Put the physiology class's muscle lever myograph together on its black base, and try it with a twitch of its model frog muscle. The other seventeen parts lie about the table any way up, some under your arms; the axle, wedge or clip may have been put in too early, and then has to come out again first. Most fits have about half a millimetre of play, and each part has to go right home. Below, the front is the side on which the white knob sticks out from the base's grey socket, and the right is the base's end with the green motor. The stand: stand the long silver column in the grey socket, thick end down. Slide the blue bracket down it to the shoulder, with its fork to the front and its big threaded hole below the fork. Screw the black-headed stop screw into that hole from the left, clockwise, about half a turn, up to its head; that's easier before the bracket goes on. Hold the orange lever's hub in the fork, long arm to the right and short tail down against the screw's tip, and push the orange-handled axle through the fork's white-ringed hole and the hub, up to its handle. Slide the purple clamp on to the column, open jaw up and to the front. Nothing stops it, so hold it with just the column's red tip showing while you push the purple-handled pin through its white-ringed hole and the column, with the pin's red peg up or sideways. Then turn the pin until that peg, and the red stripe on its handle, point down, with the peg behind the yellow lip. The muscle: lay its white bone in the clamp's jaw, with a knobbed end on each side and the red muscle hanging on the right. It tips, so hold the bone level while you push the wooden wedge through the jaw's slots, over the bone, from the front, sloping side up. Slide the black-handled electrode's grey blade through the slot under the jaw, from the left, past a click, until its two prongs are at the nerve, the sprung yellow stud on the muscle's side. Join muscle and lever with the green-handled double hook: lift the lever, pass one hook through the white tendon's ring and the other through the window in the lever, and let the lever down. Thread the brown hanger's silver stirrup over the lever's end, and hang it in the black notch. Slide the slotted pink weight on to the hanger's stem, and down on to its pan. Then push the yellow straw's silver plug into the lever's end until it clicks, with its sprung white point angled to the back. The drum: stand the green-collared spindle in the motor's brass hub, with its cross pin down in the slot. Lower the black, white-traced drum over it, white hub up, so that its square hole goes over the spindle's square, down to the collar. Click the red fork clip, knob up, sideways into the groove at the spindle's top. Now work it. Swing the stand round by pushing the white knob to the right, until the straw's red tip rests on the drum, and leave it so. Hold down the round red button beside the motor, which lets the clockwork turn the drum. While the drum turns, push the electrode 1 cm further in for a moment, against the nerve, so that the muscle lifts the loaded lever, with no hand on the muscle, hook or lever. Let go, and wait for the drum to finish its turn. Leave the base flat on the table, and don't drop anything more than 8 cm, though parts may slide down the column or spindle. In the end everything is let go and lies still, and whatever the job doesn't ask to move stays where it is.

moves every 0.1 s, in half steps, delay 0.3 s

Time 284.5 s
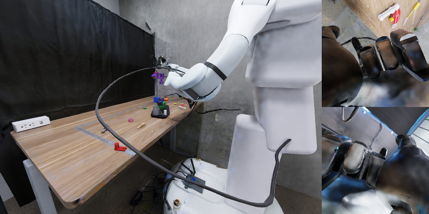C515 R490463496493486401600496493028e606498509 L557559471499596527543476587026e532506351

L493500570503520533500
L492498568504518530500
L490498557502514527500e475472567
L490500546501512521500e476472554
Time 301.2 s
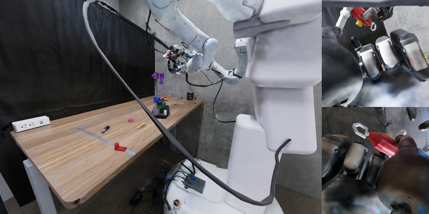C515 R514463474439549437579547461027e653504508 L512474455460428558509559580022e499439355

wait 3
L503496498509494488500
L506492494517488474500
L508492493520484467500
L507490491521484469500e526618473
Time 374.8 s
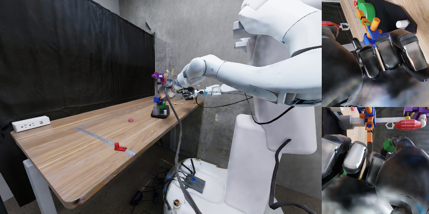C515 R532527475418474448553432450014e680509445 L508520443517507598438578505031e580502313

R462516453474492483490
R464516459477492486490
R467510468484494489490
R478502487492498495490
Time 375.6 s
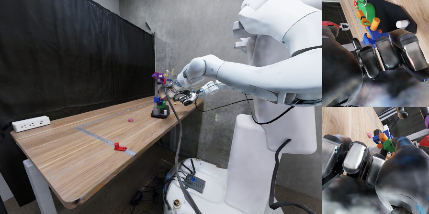C515 R522536459418476448539410480014e669514443 L508520443517507598438578505031e580502313

R479498501497500499490
R481500500497500499490e483508510
R481500500496500498490
R481500500
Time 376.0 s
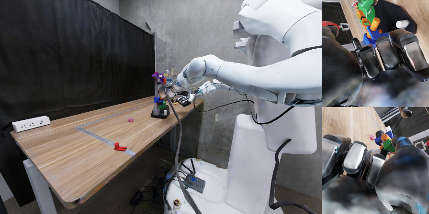C515 R519537458418476447537409484014e665516444 L508520443517507598438578505031e580502313

R484498500497500499490
R489494502
R494492506
R493494509
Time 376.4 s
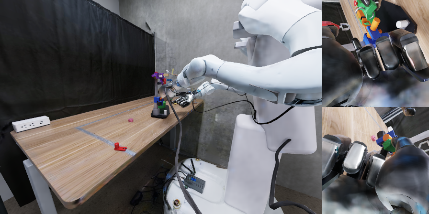C515 R517539457418476447535407487014e663517445 L508520443517507598438578505031e580502313

R493492509
R495492508
R496494505
R498496504
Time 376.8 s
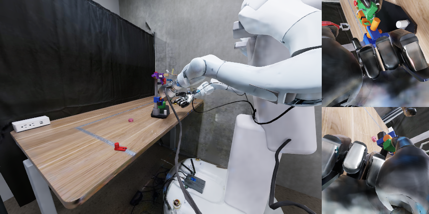C515 R516539457418476447535407487014e662517445 L508520443517507598438578505031e580502313

R498496501
hold
hold
hold
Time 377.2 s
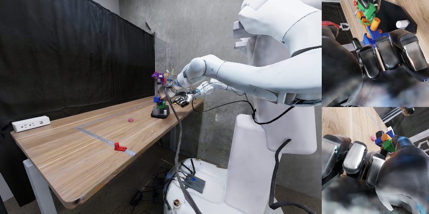C515 R516538458418476448536407487014e661517445 L508520443517507598438578505031e580502313

hold
R498500504502498499490
R493498509502498496490
R493498511
R492496510501498497490
R492498510
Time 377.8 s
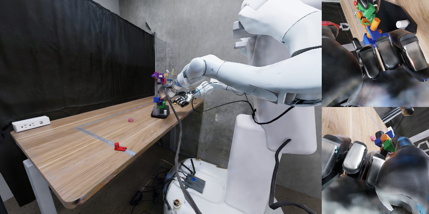C515 R515538458418477447535407486014e660518446 L508520443517507598438578505031e580502313

R490498511
R491500508
R491504505
R490502506
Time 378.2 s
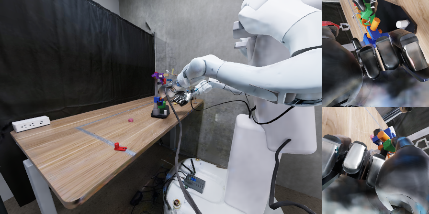C515 R513537460419478446534407486014e657519447 L508520443517507598438578505031e580502313

R491502508
R491498505501500497490
R493496504
R497490502499498498490
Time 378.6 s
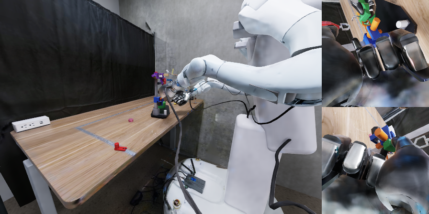C515 R511537461419478446534407486014e655519448 L508520443517507598438578505031e580502313

R499488503
R501488502
R500488500499500498490
R500488500
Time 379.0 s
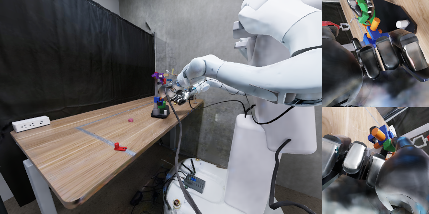C515 R511536461419480446532406487014e653520448 L508520443517507598438578505031e580502313

R499486503499500498490e497502511
R501492502e503502512
hold
hold
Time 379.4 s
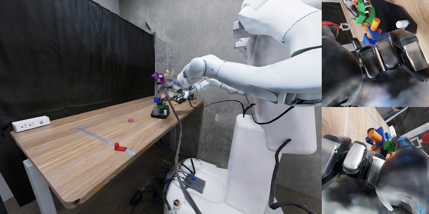C515 R511533461418480446531406487014e652520448 L508520443517507598438578505031e580502313

hold
hold
R501502502502494499490
R502502503503488498490
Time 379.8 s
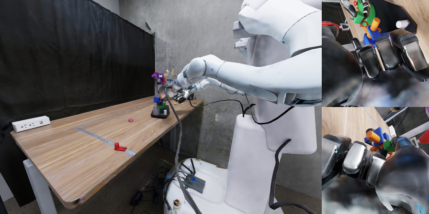C515 R511533461418480446531406487014e651521450 L508520443517507598438578505031e580502313

R500500507505484497490
R500500507504484495490e482508567
R498498508502486492490e474506562
R498502508500488488490
R497498507497490488490
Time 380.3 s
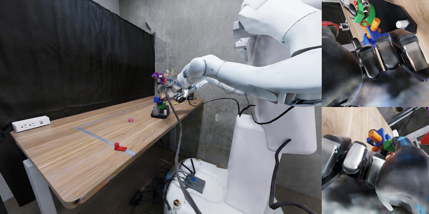C515 R511532461424483438531406488014e648522457 L508520443517507598438578505031e580502313

R495496508496494486490
R495494508495496484490e475496567
R496496509495494484490e480492575
R496502505498496489490
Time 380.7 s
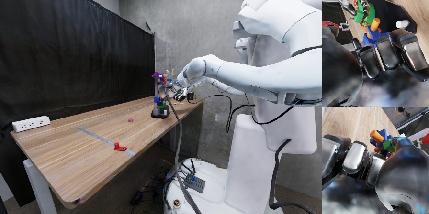C515 R511532462427489432523403492014e642522466 L508520443517507598438578505031e580502313

R497500502
hold
hold
hold
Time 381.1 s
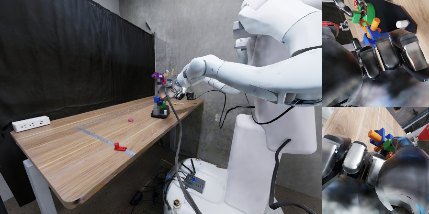C515 R510532463428493431515401494014e638521474 L508520443517507598438578505031e580502313

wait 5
R497498499496502493490
R496496500493504488490
R493494500492504484490e488494535
R493496500492504484490e526470613
R495500499494504483490
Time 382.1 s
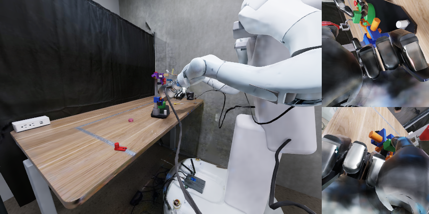C515 R510531463426495432509400497014e638520480 L508520443517507598438578505031e580502313

R498502492494504483490
R497500488494502483490e503430622
R498500492494502483490e491428606
R499504494498500492490
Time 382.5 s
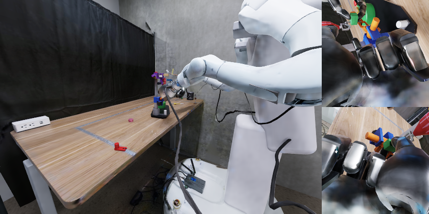C515 R509530464424499436499400502014e639513496 L508520443517507598438578505031e580502313

R500508493
R503512493502500503490e510478524
R503514498e511470531
R502510496
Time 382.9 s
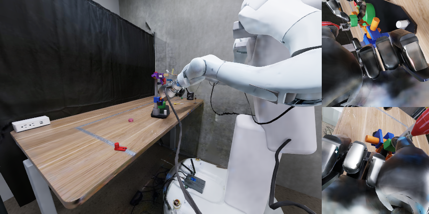C515 R508530463423503436493400505014e639504511 L508520443517507598438578505031e580502313

R501504495
hold
hold
hold
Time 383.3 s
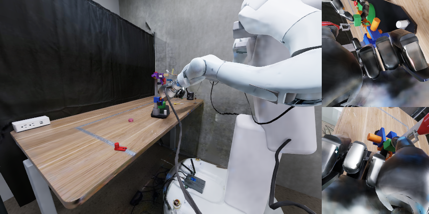C515 R509532463423502436494400504014e640501514 L508520443517507598438578505031e580502313

R500500500501500502518
R500500500500500500518
R502500499500500500513
hold
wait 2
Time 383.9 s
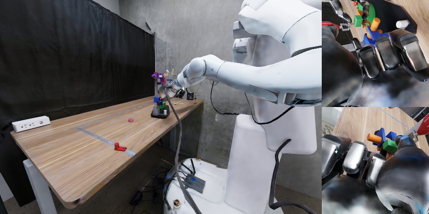C515 R508532463423502436494400504026e640501514 L508520443517507598438578505031e580502313

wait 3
R513500513
R524500521
R528500523
R518498510e515464528
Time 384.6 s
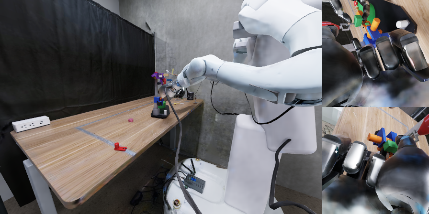C515 R509532463423502436494400504026e642500515 L508520443517507598438578505031e580502313

R512498509e512460532
R512500509
R515500505
R514500508
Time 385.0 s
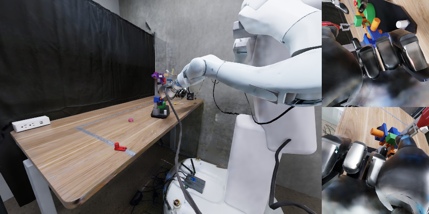C515 R513532468423502437494400503026e646495518 L508520443517507598438578505031e580502313

R512498509e512474516
R512500509e510472517
R511500507
R505500501
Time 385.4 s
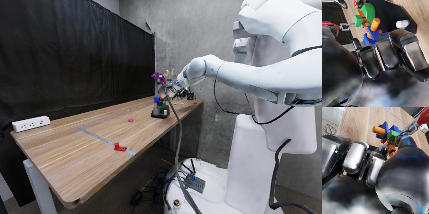C515 R516532469423502437494400503026e648491521 L508520443517507598438578505031e580502313

hold
hold
hold
R512486523504502502500 L483512494494506506500
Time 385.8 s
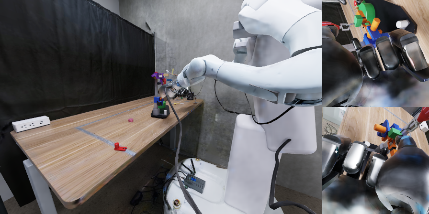C515 R517532470423502436494400503026e650487523 L508520443517507598438578505031e579502312

R523472547509506504500 L467524487489512513500
R530464561514508503500 L452530482485512518500
R520474537508506502500 L467522487490508511500
R521476539509506504500 L469518488491510512500
R528472546512506504500 L466522486489512516500
